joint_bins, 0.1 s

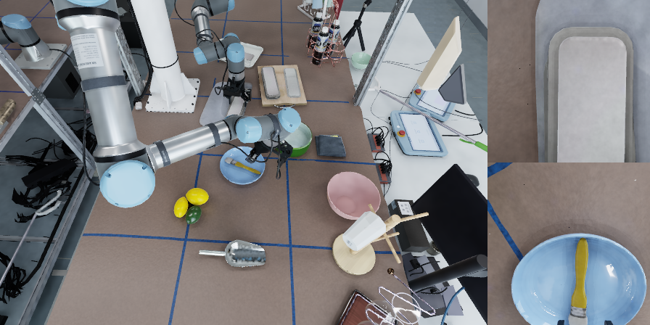R joints 60 -81 99 -101 148 49, 428 -480 120, -38 18 -91, -43 -90 0, 40. L joints -19 -147 -74 -93 -102 24, 346 -71 19, 0 0 -100, -98 20 0, 81. Camera 431 -1119 1007, -3 56 -83, 100 5 0

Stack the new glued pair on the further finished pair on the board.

128 128 128 128 128 128 116 128 128 128 128 128 128 237
